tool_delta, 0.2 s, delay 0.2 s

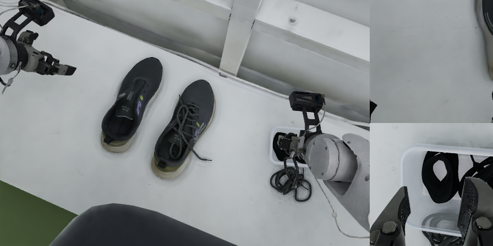R 258 944 195, -14 92 36, 99 16 -3, 46. L -303 841 370, 34 87 37, 83 -9 -56, 111. Camera 1022, 0 97 25, 100 0 0

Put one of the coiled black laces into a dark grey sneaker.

R494502510500499500499 L501501499500501500501
